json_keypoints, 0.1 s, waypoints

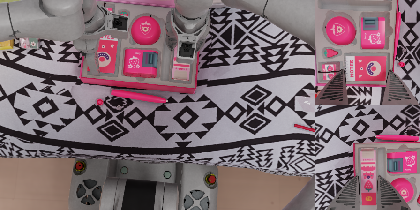R 481 -82 85, -1 0 -100, 0 100 0, 52. L 456 145 74, 0 0 -100, -100 -2 0, 119. Base. Camera 130 -47 1084, 18 2 -98, 10 -100 0
{"right": {"points": [481.9, -82.1, 205.0, 481.1, -118.4, 85.1, 481.2, -46.0, 85.0]}, "left": {"points": [456.1, 144.1, 193.9, 386.3, 143.5, 74.1, 525.1, 145.9, 73.7]}, "base": [0.0, 0.0, 0.000]}

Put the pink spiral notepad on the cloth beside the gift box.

{"right": {"points": [485.9, -78.7, 205.0, 485.0, -115.8, 85.4, 484.9, -43.9, 84.7]}, "left": {"points": [459.5, 145.8, 191.9, 390.3, 144.3, 71.8, 529.1, 145.9, 72.0]}, "base": [-0.1, -0.1, 0.000]}
